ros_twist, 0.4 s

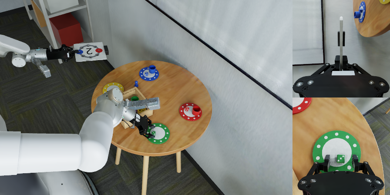R 552 -140 35, 53 -35 -77, -54 -84 1, 42. L 426 375 149, 96 -25 -9, -9 2 -100, 4. Camera 223 -614 911, 35 56 -75, 86 -51 2

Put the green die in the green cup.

right_twist: {linear: {x: 0.009, y: -0.004, z: -0.025}, angular: {x: 0.00, y: -0.01, z: 0.00}}
right_gripper: {position: 0.042}
left_twist: {linear: {x: 0.000, y: 0.000, z: 0.000}, angular: {x: 0.00, y: 0.00, z: 0.00}}
left_gripper: {position: 0.000}
